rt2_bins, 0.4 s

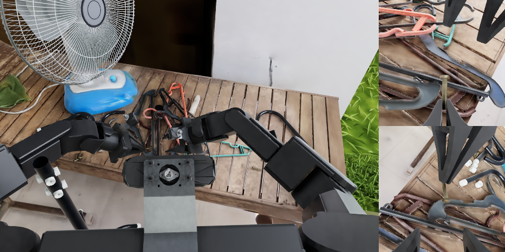R 474 23 108, 15 81 -57, 86 17 47, 38. L 474 106 90, 21 -72 -66, -96 -29 1, 3. Camera -85 -15 802, 67 -3 -74, -5 -100 0

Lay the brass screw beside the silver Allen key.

0 128 128 128 128 128 128 154 125 119 128 128 127 122 255
